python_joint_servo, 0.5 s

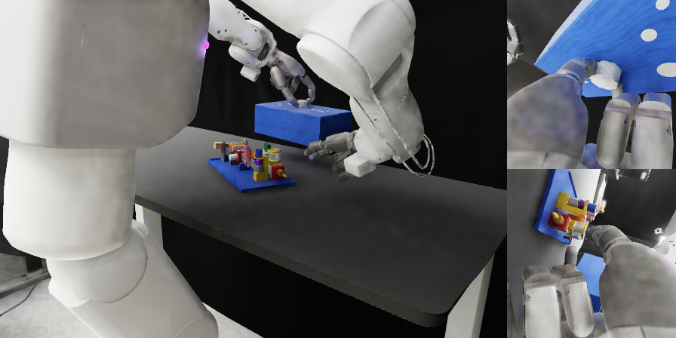R joints 34 -56 35 74 -73 27 25, 371 -197 91, -35 87 -35, -85 -14 50, 25, tips -41 -83 195, -38 -113 194, -19 -80 97, 0 -82 92, 20 -87 81. L joints 107 -8 -51 62 -46 -7 -2, 573 -28 169, -5 -33 -94, 99 -15 0, 30, tips -43 81 196, -42 120 197, -17 78 100, 1 80 93, 21 82 84. Camera -416 -699 347, 73 62 -30, 65 -76 0
right.servo_j([0.601, -0.977, 0.618, 1.291, -1.281, 0.469, 0.431])
right.gripper.move(0.025)
right.move_thumb(-0.041, -0.083, 0.195)
right.move_index(-0.038, -0.113, 0.194)
right.move_middle(-0.019, -0.080, 0.097)
right.move_ring(0.000, -0.082, 0.092)
right.move_little(0.020, -0.087, 0.081)
left.servo_j([1.874, -0.134, -0.889, 1.081, -0.808, -0.119, -0.031])
left.gripper.move(0.030)
left.move_thumb(-0.043, 0.081, 0.196)
left.move_index(-0.042, 0.120, 0.197)
left.move_middle(-0.017, 0.078, 0.100)
left.move_ring(0.001, 0.080, 0.093)
left.move_little(0.021, 0.082, 0.084)

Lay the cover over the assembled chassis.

right.gripper.move(0.026)
right.move_thumb(-0.041, -0.083, 0.194)
right.move_index(-0.038, -0.112, 0.194)
right.move_middle(-0.019, -0.080, 0.096)
right.move_little(0.020, -0.088, 0.081)
left.servo_j([1.954, -0.185, -0.855, 1.208, -0.851, -0.096, -0.087])
left.gripper.move(0.000)
